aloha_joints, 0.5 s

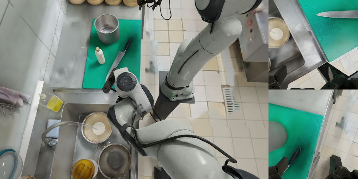R joints -19 -14 -54 -137 4 131 -1, 187 -762 242, 25 3 -97, -93 -27 -24, 88. L joints -59 3 0 -131 -7 148 -30, 296 -196 217, 8 -25 -97, -42 -89 19, 88. Camera 232 110 1079, 1 -35 -94, -100 -4 0
[-1.029, 0.053, -0.008, -2.287, -0.117, 2.583, -0.517, 1.00, -0.331, -0.245, -0.944, -2.398, 0.064, 2.286, -0.010, 1.00]

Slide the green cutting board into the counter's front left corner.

done
